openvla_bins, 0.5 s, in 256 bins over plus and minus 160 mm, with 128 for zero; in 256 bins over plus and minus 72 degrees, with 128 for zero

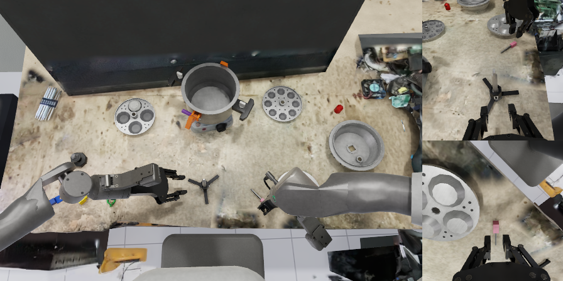R 150 160 795, -6 27 96, -72 66 -23, 19. L -78 117 787, 86 5 51, 15 93 -34, 32. Camera 849, 0 -34 -94

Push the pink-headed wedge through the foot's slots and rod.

128 128 128 128 128 128 65 137 130 136 128 128 128 110
